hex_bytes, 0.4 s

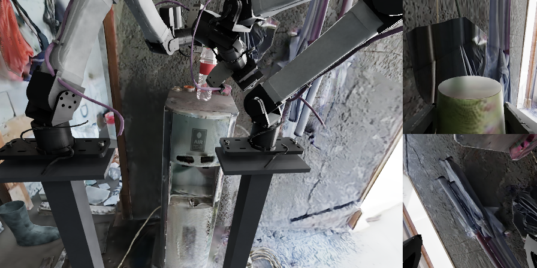R 134 119 650, 40 52 75, -56 -51 65, 89. L 39 13 888, 77 -18 61, 62 1 -78, 56. Camera 286, 3 46 89, 100 -7 0

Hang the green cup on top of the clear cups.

8008008008008008000058037FB7FB7F27FE801000
